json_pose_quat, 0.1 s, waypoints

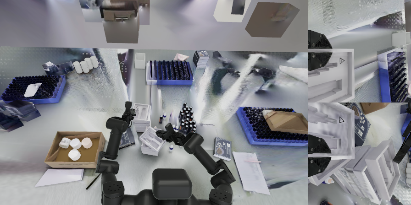R 538 43 202, 46 68 -57, 83 -56 0, 8. L 711 273 243, 82 -5 -58, -6 -100 0, 9. Camera -62 73 1296, 64 2 -77, 7 -100 3
{"right": {"position": [0.538, 0.043, 0.202], "rotation": [0.217, -0.785, -0.413, -0.407], "gripper": 0.008}, "left": {"position": [0.711, 0.273, 0.243], "rotation": [0.013, 0.887, -0.028, 0.460], "gripper": 0.009}}

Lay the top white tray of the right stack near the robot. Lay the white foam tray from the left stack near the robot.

{"right": {"position": [0.535, 0.036, 0.221], "rotation": [0.218, -0.783, -0.418, -0.406], "gripper": 0.004}, "left": {"position": [0.704, 0.271, 0.262], "rotation": [0.013, 0.888, -0.029, 0.460], "gripper": 0.004}}
